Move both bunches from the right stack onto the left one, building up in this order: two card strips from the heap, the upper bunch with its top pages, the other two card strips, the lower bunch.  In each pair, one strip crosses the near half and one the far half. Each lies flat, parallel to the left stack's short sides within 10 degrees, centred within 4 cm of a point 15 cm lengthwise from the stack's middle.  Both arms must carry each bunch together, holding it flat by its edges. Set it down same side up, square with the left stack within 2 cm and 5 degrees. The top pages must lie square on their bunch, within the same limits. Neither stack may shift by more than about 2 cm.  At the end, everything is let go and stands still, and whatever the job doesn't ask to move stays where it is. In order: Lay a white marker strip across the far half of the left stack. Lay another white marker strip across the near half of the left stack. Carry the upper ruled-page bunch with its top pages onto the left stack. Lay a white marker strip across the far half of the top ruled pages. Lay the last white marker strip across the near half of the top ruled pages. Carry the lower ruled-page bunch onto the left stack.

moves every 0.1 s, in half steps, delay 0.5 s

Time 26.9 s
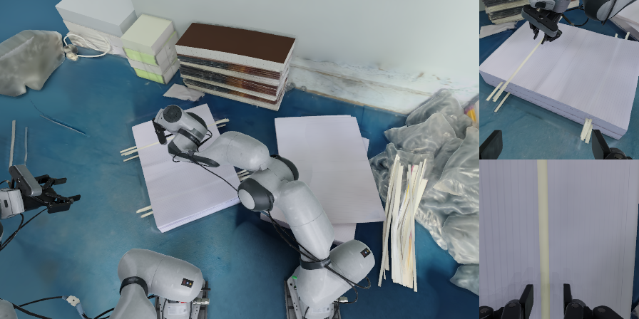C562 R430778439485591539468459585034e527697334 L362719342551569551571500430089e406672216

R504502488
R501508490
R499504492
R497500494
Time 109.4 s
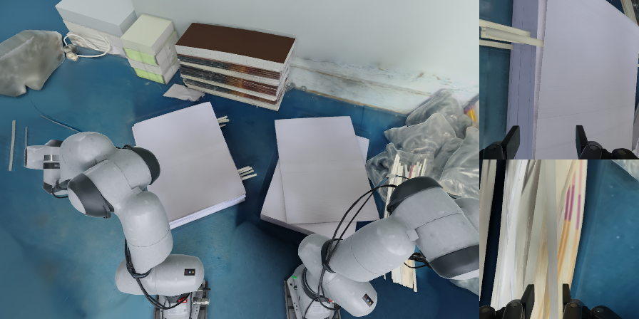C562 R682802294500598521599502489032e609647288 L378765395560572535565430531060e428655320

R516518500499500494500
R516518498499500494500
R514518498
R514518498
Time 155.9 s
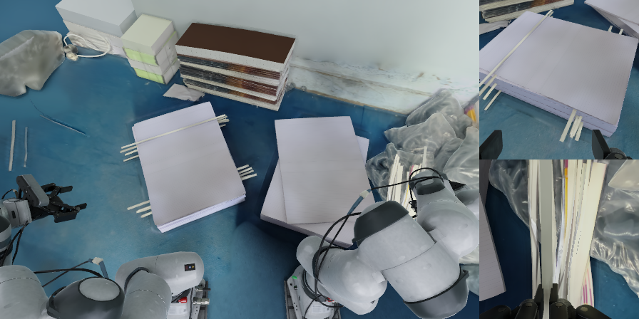C562 R678763331507597525596500472010e583638271 L367723336551569551571500430089e430646237

R506498503
R504498503
hold
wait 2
R497500510e502500502
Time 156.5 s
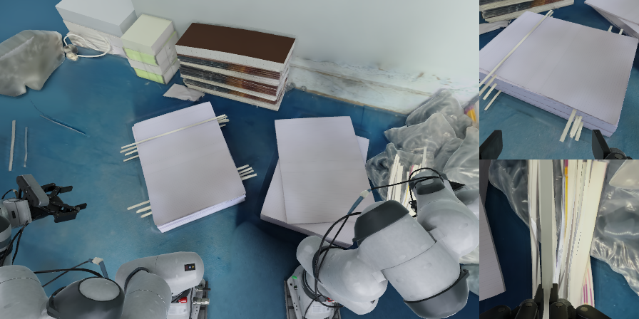C562 R679763332507597525596500472010e583638271 L367723336551569551571500430089e430646237

R487500535500490500491e505500509
R470500573498478500491e508502519
R446500618494464499491e512502532
R416500660492450499491e514504546
R382502692488438498491e512506558
R344504713486428498491e509508570
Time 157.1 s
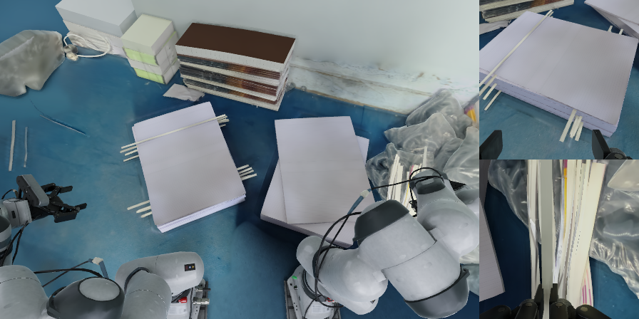C562 R679763332508597525596500473010e583638272 L367723336551569551571500430089e430646237

R303504724484418498491e502510579
R352504656488442498491e502508559
R324506652488436498491e494510562
R284508649486428496491e483512568
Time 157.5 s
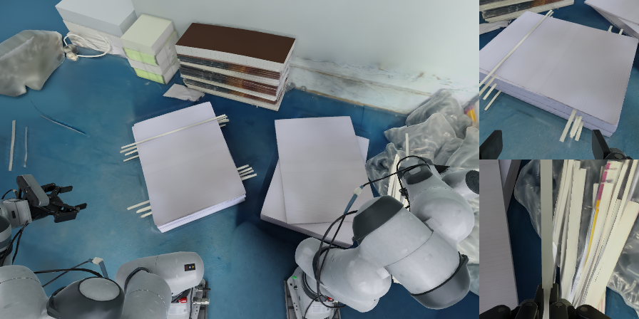C562 R668762354504597524600497494010e584638277 L367723336551569551571500430089e430646237

R330504608488444496491e485510552
R270506619488432496491e470514561
R219508608487422494491e453516566
R280506576489438494491e459514551
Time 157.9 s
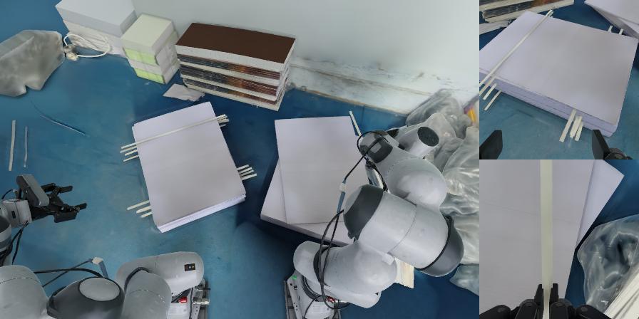C562 R640763385498598520595495530010e583639286 L367723336551569551571500430089e430646237

R221508568489426492491e442518555
R180512542489418490491e428522555
R263510521491438493491e444516541
R228512498491432493491e432520537
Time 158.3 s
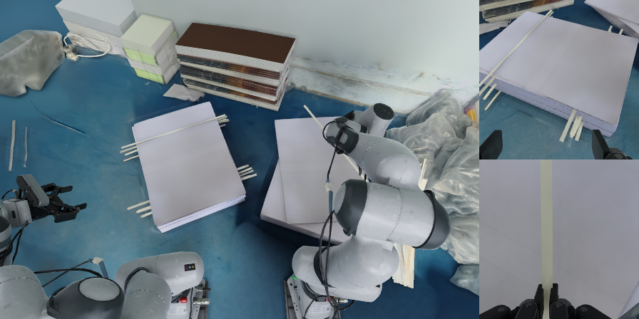C562 R606764404495599514579495561010e579641294 L367723336551569551571500430089e430646237

R208514465491426491491e423522532
R284508467493444491491e441518522
R250510438493438491491e429520517
R243510411493434491491e422522512
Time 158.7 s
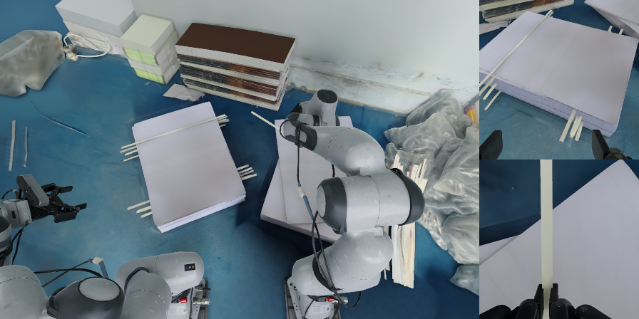C562 R565765412494599510554495584010e572643301 L367723336551569551571500430089e430646237

R223512380493428489491e413526504
R301508407495446491491e435520501
R318508397495450491491e438520498
R348508399495456491491e444518495
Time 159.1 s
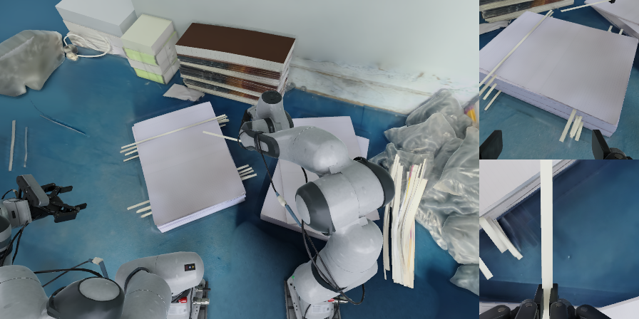C562 R522767408495600506523496597010e560646304 L367723336551569551571500430089e430646237

R359506394495456491491e447518491
R378504401497462494491e453516488
R417502426497472496491e467510490
R464498465499484496491e484506496
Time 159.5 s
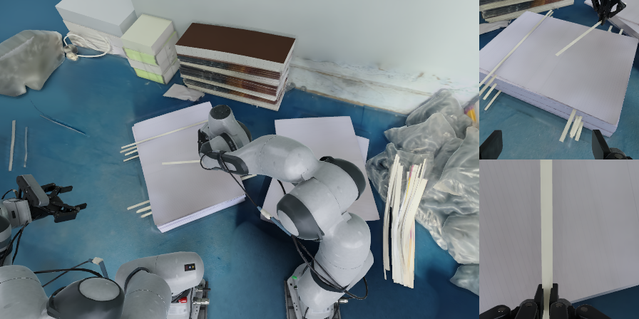C562 R479769389497600502487497599010e548649304 L367723336551569551571500430089e430646237

R499496494499492496491
R513494508499496496491
R515494508
R513494506
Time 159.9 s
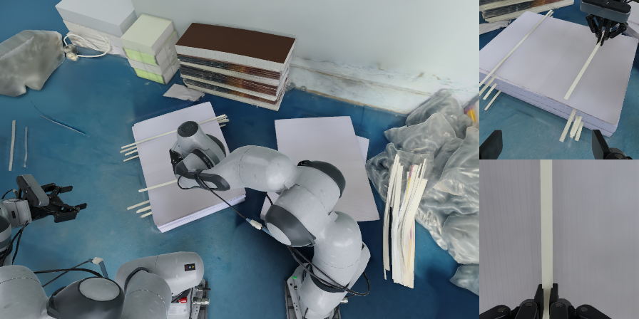C562 R457771373498600501468498595010e541651303 L367723336551569551571500430089e430646237

R514494504
R512494504
R506496503
R502496500
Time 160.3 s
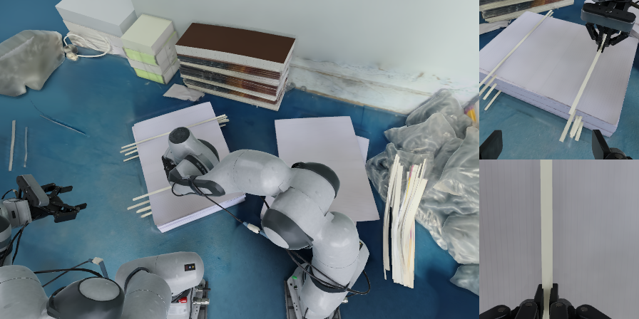C562 R455771372498600501466498594010e539652302 L367723336551569551571500430089e430646237

R501498496
R499500496
R499500496
hold
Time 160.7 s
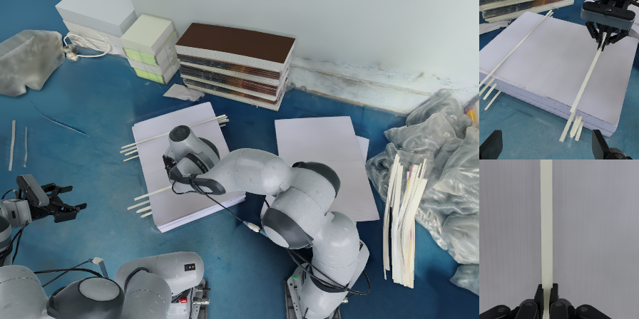C562 R457771373500600501465499594010e539652302 L367723336551569551571500430089e430646237

hold
hold
hold
hold
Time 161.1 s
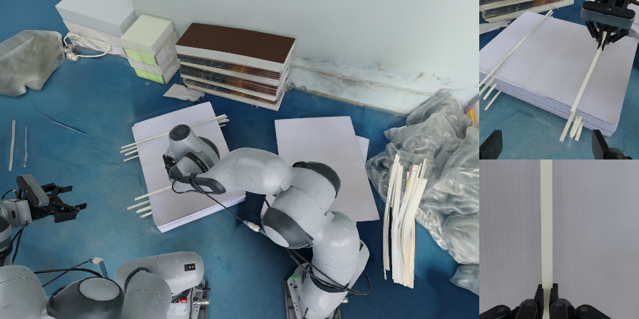C562 R457770372500600500464500593010e540652302 L367723336551569551571500430089e430646237

hold
R500510498
R500518498
R502540498
R500560500
R500566502
R496564503
R495548505
R495534505
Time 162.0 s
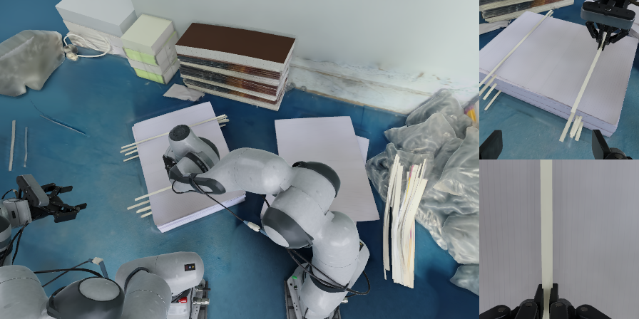C562 R457772372501600500464500593010e539652303 L367723336551569551571500430089e430646237

R495520507
R495512505
R495508505503502504525
R495508505503502504525
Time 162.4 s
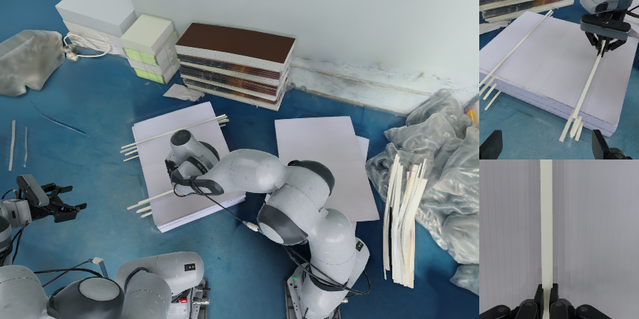C562 R458780371502600499464502593010e537654305 L367723336551569551571500430089e430646237

R495506505503502504523
R495504505503502504513
R497498504
R498490502
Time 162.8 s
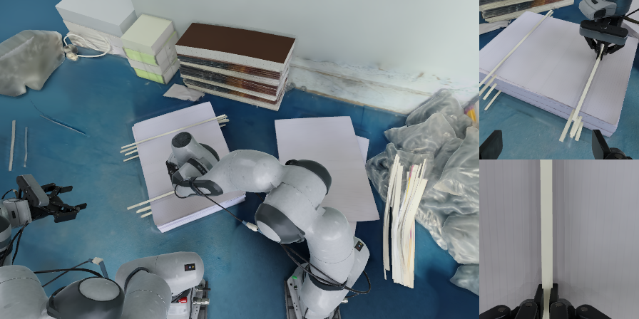C562 R458782372502600498464502593011e536655306 L367723336551569551571500430089e430646237

R500464500
R500440500
R500408500
R503384496
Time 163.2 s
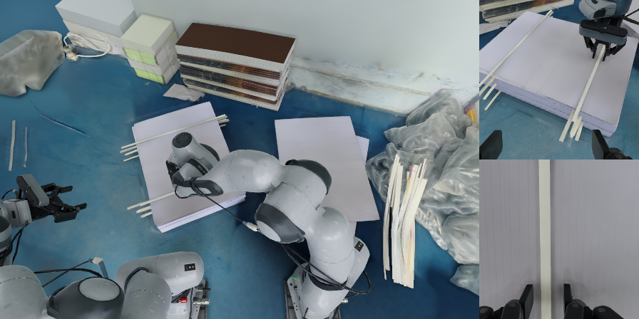C562 R457782372501600499464501593034e536655306 L367723336551569551571500430089e430646237

R505390493
R507406491
R508440489
R506468487
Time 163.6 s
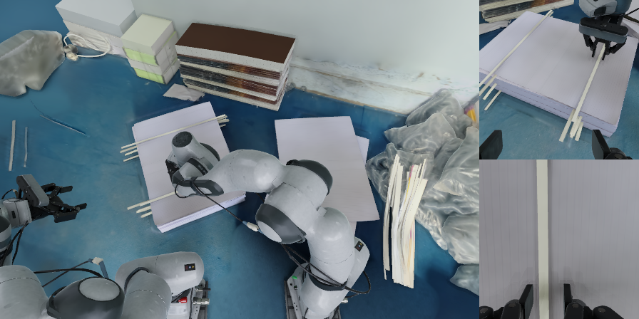C562 R457778373499600501464499593034e537654305 L367723336551569551571500430089e430646237

R506486489
R504492488
R504492488
R504492488
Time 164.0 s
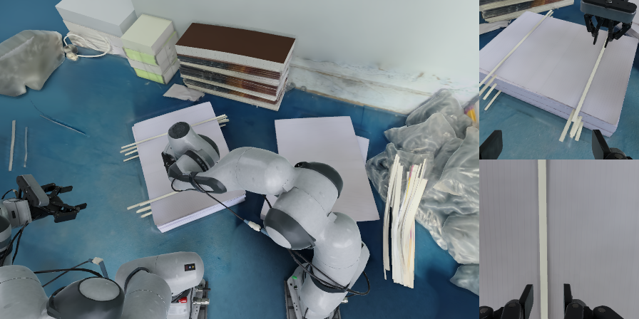C562 R457765374499600502464498593034e541651301 L367723336551569551571500430089e430646237

R501492492
R499492494
R499492496
R498494498
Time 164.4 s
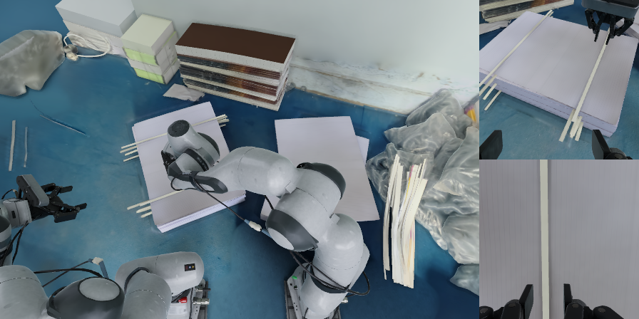C562 R457764373499600502464498593034e542650301 L367723336551569551571500430089e430646237

hold
hold
hold
hold
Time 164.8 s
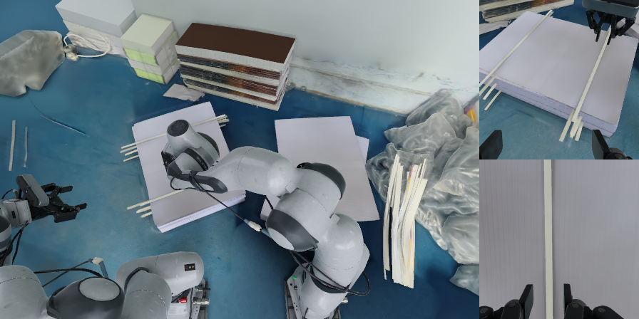C562 R457763372500600500465500594034e542650301 L367723336551569551571500430089e430646237

hold
hold
hold
hold
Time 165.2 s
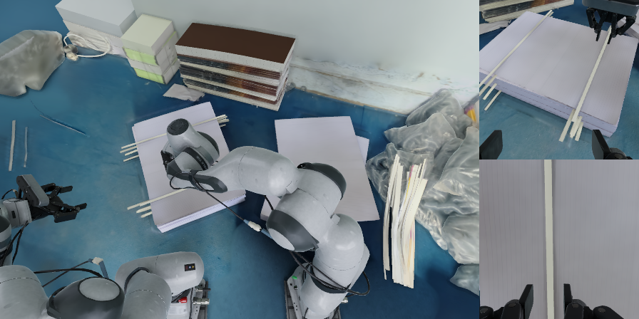C562 R457763372500600500465500594034e542650301 L367723336551569551571500430089e430646238

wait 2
R512502502500502500500 L511502506
R526502503498506500500 L523506509496498499500
R554502507498514502500 L548512520492498497500
R580502509496520501500 L573518530489494494500
R578500506498518502500 L571518528488492496500
R586496505499520504500 L577520528488490496500
R588496504499522504500 L583518529490488497500
R596496505499526506500 L593518531489486494500
R574498506501520504500 L574512522493486495500
R576500508503522504500 L577512524493486495500
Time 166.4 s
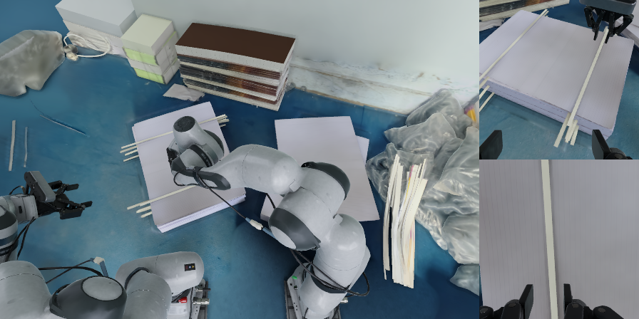C562 R465764374500600497472503596034e545648300 L374725339553571547570496428089e432646238

R578500508503522506500 L579514527493484495500
R587502510501526506500 L593516533491484495500
R572500508503522506500 L575512526492486497500
R575500510503522504500 L577512526492486497500
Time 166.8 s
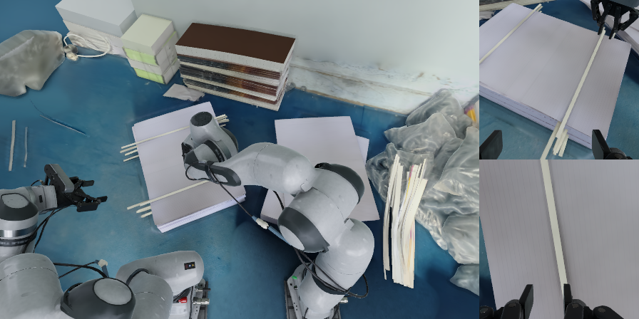C562 R478763376499600494482506598034e550646298 L385728344554573543570489430089e434646237

R578498508503522506500 L579514527493486495500
R587500510501526506500 L589516530491484495500
R569500509503520504500 L573514524493486495500
R573500512503522504500 L575514526493486495500
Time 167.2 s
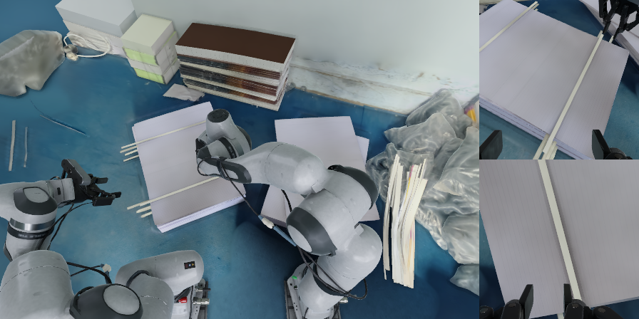C562 R489763377497600492492507599034e555643296 L395730348554574540572484432089e436646235

R575500510503522504500 L581514529493486495500
R585500511503526506500 L592516535491484495500
R569500511503520504500 L575514528492486497500
R573498512503522504500 L577514528490486497500
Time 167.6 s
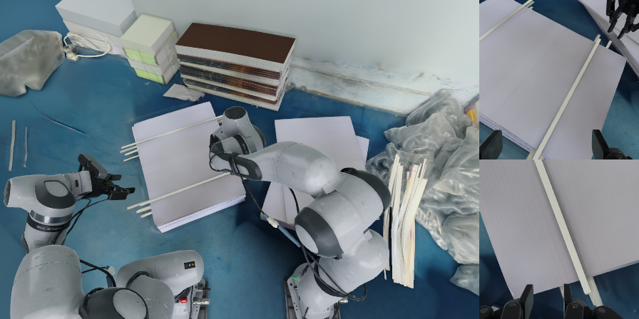C562 R501763379496599491503509600034e559642294 L406733352555575537573479435089e438646235

R575498512503522504500 L581516529491486495500
R585500513501524506500 L590518534489486494500
R569500511503520504500 L573516526492488497500
R573500512503520504500 L573518526490488497500
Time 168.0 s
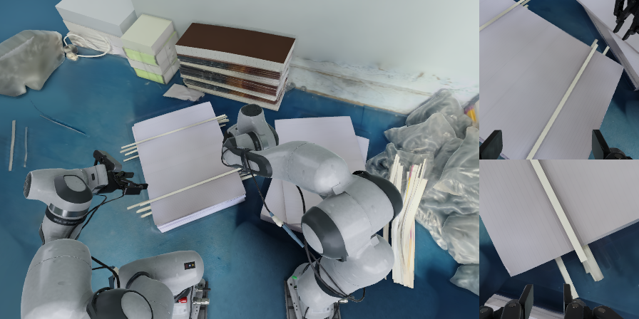C562 R512764380494599490513511599034e563641292 L416735356555576535574475438089e439646235

R575500510501522504500 L575520528488486496500
R585500511501524504500 L586524534487484494500
R569500509501520504500 L567524525488486496500
R573498510501520504500 L569526527488488496500
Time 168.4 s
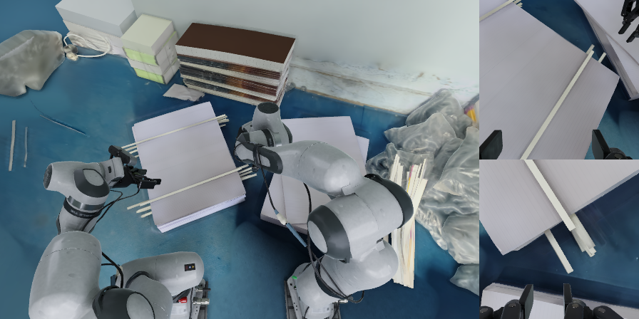C562 R524764382491599489524512596034e566640290 L427737361556576533575470441089e438646236

R575498510501520504500 L571528528486486496500
R587498510499522504500 L582528533486486496500
R570498507499518504500 L565526527488488498500
R574498506499518504500 L567528527488488498500
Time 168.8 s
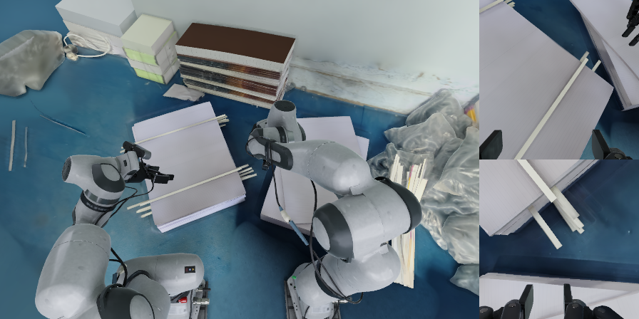C562 R535764384489599489534514593034e569639289 L438738365557576530576465445089e437645238

R576498506497520504500 L569528529486486498500
R586498505497522504500 L578528535484486496500
R568498505497518504500 L561522528488488498500
R572496508497518504500 L562522533488488498500
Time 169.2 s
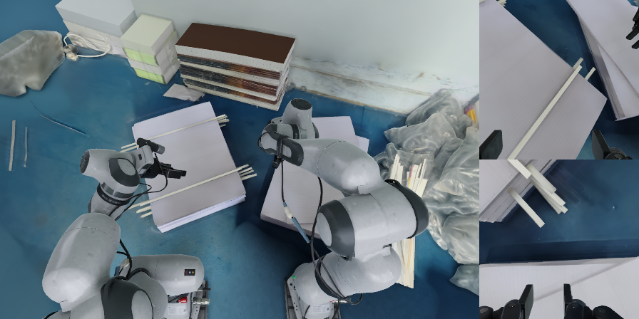C562 R547764386486599490543515589034e571639289 L449741369558576528576461448089e436643243

R575496510497520504500 L566522537486486498500
R587496514497522504500 L577522543484486496500
R571496513498518502500 L560520534488488498500
R575498516496518501500 L562522536486488498500
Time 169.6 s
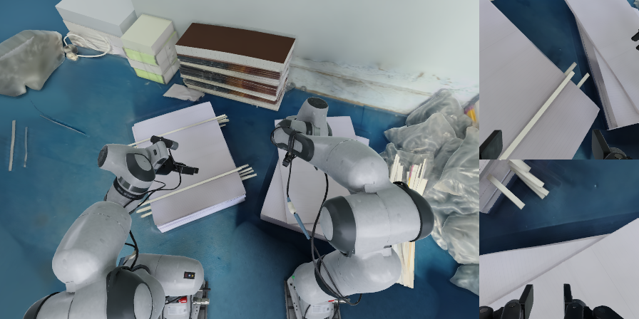C562 R558764387484598490552517584034e573639289 L460744372559577525576456452089e435641249

R578500519496520501500 L565524539486486498500
R590502524496522501500 L577524545486486496500
R574504522496518501500 L560522536488488498500
R579506525496518501500 L564524537488488498500
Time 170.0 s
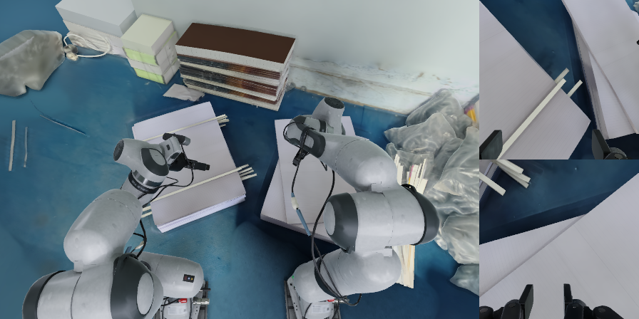C562 R567764388481598491559519578034e575639289 L469746376560577522576453456089e435639255

R581508525494520501500 L565524539486486498500
R593508527494522501500 L577524545486486496500
R577508524494516499500 L560520536488488498500
R581508525494518499500 L563522539488488498500
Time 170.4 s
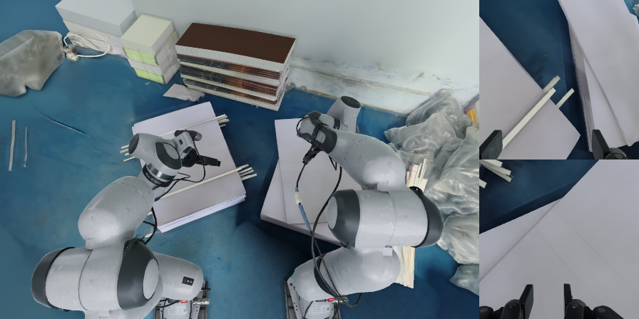C562 R580763389478597492568521570034e577640291 L481749380562576519576448461089e438638265

R585508526494520499500 L567524541486486498500
R595508527494522501500 L577524545486484496500
R580508523494518499500 L562520536488486498500
R584508523494518499500 L563522539488486498500
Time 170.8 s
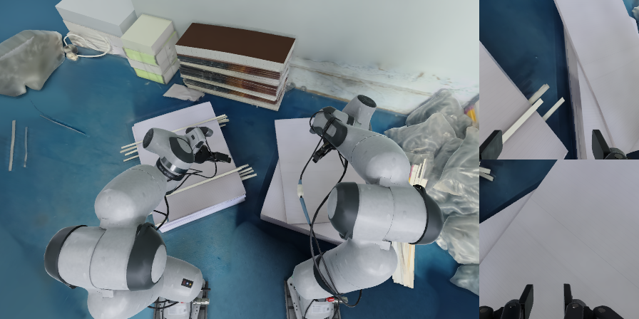C562 R589763390476597492574523563034e578640293 L490751384563576516576445465089e440637273

R587508526494520499500 L567522541486486498500
R597506527494522501500 L577522545486486496500
R581508525494518499500 L561518538488488498500
R588512524494518499500 L563524539488488498500
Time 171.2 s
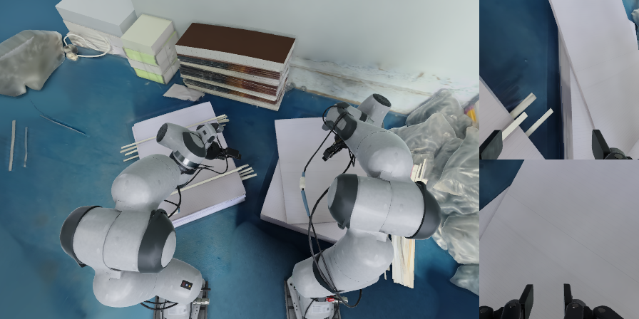C562 R602763392474596493580526554034e579642298 L502754389564576513575441471089e445638282

R590516524494520499500 L567526541488486496500
R599518527492522499500 L577528545486484496500
R580516523494516499500 L560522536488486496500
R582526523492518499494 L561530538488486498486
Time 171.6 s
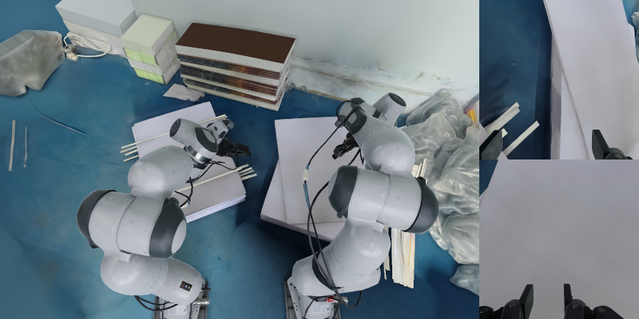C562 R613763394471596494585528545034e581644303 L512756393565575510575438476089e450640290

R584534523492520499494 L561536540488486496486
R592542524492524499500 L571544544486484496490
R600554523490526499493 L575554544484484496483
R600562523490526499493 L577560545484484496483
